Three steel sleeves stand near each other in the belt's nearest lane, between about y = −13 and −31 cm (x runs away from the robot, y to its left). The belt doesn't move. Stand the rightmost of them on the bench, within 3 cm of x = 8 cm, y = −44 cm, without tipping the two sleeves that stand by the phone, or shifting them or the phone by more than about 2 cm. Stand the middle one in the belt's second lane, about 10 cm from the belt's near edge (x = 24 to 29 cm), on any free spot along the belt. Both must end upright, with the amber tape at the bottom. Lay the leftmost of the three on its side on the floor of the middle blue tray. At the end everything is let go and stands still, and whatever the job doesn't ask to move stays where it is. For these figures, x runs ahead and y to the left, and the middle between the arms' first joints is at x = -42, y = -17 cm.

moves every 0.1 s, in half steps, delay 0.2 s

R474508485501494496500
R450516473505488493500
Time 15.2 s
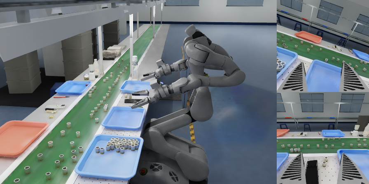C520 R509656766408536514515500599119e664616721 L491654635407535513502469595119e655613628

R448506475506488497500
R448506473507480491495
R443516468510472484495
R433506467512468484492
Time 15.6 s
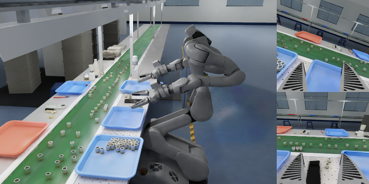C520 R501661761410543507505496600117e655629730 L491654635407535513502469595119e655613628

R431506467514466484492
R431506471514466484492
R432510475514466484492
R432508477516466484492
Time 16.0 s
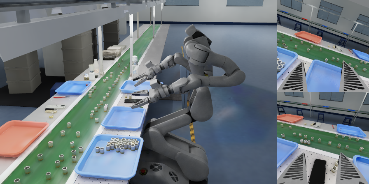C520 R489665753417555489481490598104e632646752 L491654635407535513502469595119e655613628

R434510475516466484492
R434514479516468482492
R434514489518470481492e356414653
R430516490519468479492e350400628
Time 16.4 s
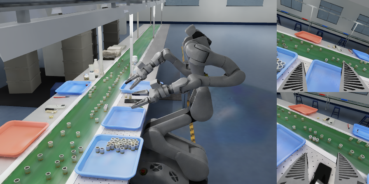C520 R478668745428565474456487589091e604645777 L491654635407535513502469595119e655613628

R418504507522470485492
R419496501518470487492
R419492497514472488492
R413488496513472490492
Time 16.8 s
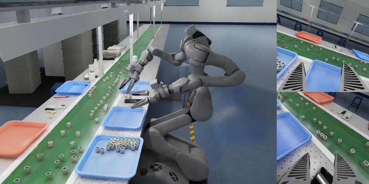C520 R469677737450579466433489573078e578629796 L491654635407535513502469595119e655613628

R412486490513470490492e381416499
R413486484513470490492e382422480
R408480480511470492492
R419490473511470490492
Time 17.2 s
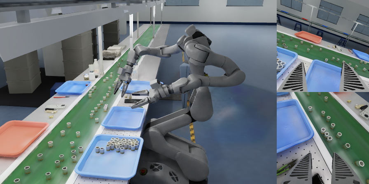C520 R458683734469588464417493555065e556615796 L491654635407535513502469595119e655613628

R433498471509472489492
R448496473505480493492
R461502479504488497492
R475512483504492497492
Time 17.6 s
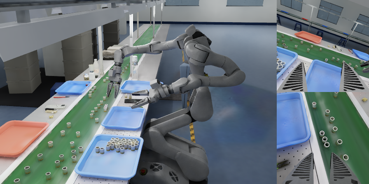C520 R446685730483592465408498538052e539607786 L491654635407535513502469595119e655613628

R484516486502494498492
R486514488502494498495
R489512491
R489508493502496498500e486486486
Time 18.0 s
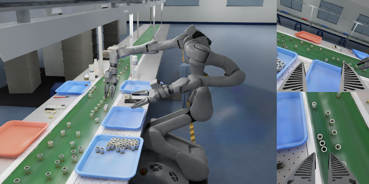C520 R442688727487593466406499533041e533605779 L491654635407535513502469595119e655613628

R493508495e486484490
R485498496
R489502495500498500500
R493508495502496498500
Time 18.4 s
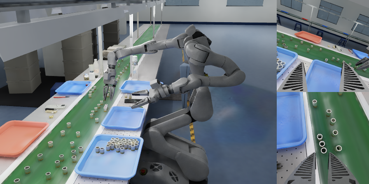C520 R441689726488594467405500532041e530604776 L491654635407535513502469595119e655613628

R495506497
R496500499
R498500502
hold
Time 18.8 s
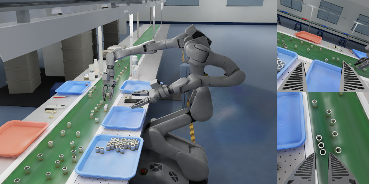C520 R440691725490594467405500531041e529604774 L491654635407535513502469595119e655613628

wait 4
R497522496
R495546491
R498556488
R500550488
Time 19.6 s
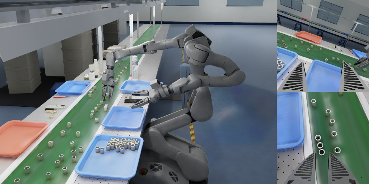C520 R438694725489594467405500530041e529605772 L491654635407535513502469595119e655613628

R501538490
R503530492
R503518495500500500495
R504510497500500500495
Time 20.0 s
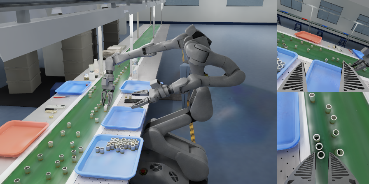C520 R438701723489594467405500530041e528608768 L491654635407535513502469595119e655613628

R504506497500500500492
R504506499500500500492
R504506501500500498492
R502504502500502500492
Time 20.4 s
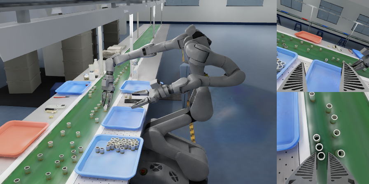C520 R438702723489594467405500530029e529609767 L491654635407535513502469595119e655613628

R500502498500500500492
R502500498500500500492
R500500500500500500495
R500500500500500500495
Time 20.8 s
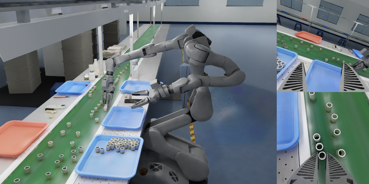C520 R438702723489594467405500530024e529609767 L491654635407535513502469595119e655613628

R500482500500500500506
R500464500
R496442501
R494428499
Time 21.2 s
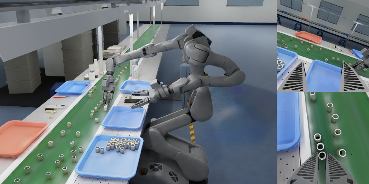C520 R439700723490594468405500530024e529608769 L491654635407535513502469595119e655613628

R494450499
R494476499
R495490497
R495490497
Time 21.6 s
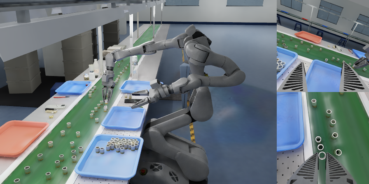C520 R439692723490594468405500530024e528604771 L491654635407535513502469595119e655613628

R497490496e497488505
R497492496
R494494501
hold
hold
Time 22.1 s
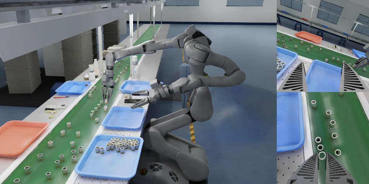C520 R438691723489594467405500530024e528603771 L491654635407535513502469595119e655613628

hold
hold
hold
hold
R515490524
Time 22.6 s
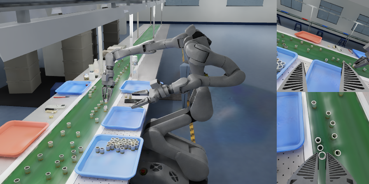C520 R438691723489594467405500530024e528603773 L491654635407535513502469595119e655613628

R533480546
R531482550
R530484552500498500500
R536484558
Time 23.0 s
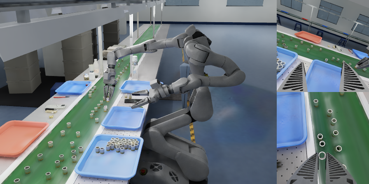C520 R443689729489594467405500530024e532602780 L491654635407535513502469595119e655613628

R541484563500498500500
R528490543
R526494543500498500500
R537496551500496498500e535480546
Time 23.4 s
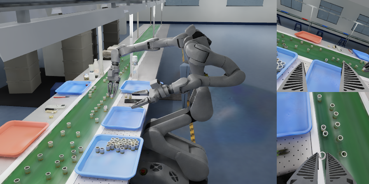C520 R449686739490594467404500529024e538600790 L491654635407535513502469595119e655613628

R543498565500496498500e543476550
R521488546
R524494545
R537500551500496500500
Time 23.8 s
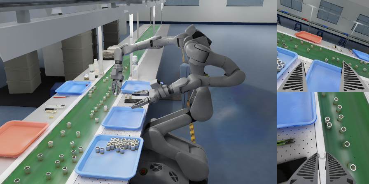C520 R456685749491594467404500526024e545597797 L491654635407535513502469595119e655613628

R545504562
R530504544
R532510544500498500500
R542518553
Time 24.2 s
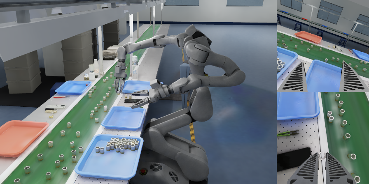C520 R462685758491594466403500525024e552596803 L491654635407535513502469595119e655613628

R547522560502496498500
R532516540
R517528518
R509542509e504502501
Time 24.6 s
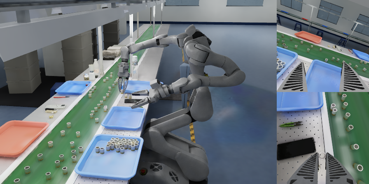C520 R468687767492594466403500522024e558596807 L491654635407535513502469595119e655613628

R509544507e502502500
R496522503
R498518500
R504522499
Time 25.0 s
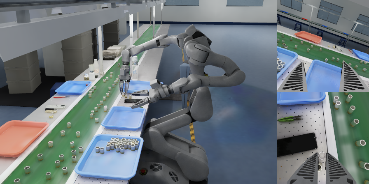C520 R469694769492594467403500522024e559597807 L491654635407535513502469595119e655613628

R506522499
R506520499
R506518499
R506516499
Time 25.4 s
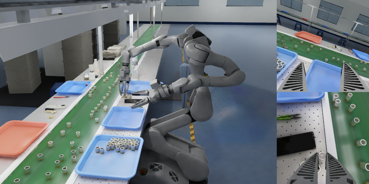C520 R469697769492594467403500522024e558598806 L491654635407535513502469595119e655613628

R506516499
R506514499
R506510499500500498519
R506508499500500500519
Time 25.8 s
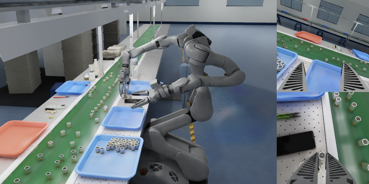C520 R469699769492594467403500522027e558598806 L491654635407535513502469595119e655613628

R506506499500500500513
R506506499
R506506499
R506506499
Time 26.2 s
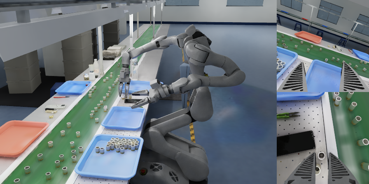C520 R469699769492594467403499522041e558599806 L491654635407535513502469595119e655613628

R504504499
hold
hold
hold
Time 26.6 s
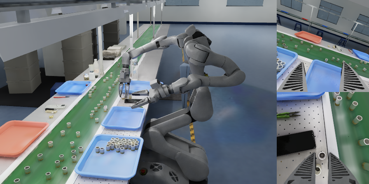C520 R469700769492594467403500522041e558598806 L491654635407535513502469595119e655613628

hold
R497468496
R495436491
R474418469496502503500
R457416450493506505500
R453446438493506505500
R455472436492506503500
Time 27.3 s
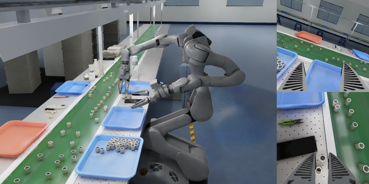C520 R467688763492593464403501524041e556596806 L491654635407535513502469595119e655613628

R457484439492506503500
R457492441492506503500
R459498439492506503500
R459500441494506503500
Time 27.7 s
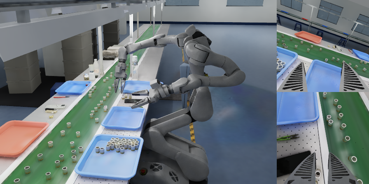C520 R458684749488591459404500529041e550596802 L491654635407535513502469595119e655613628

R461502439494506503500
R459502435492508503500
R461504439492506503500
R463510440492506503500
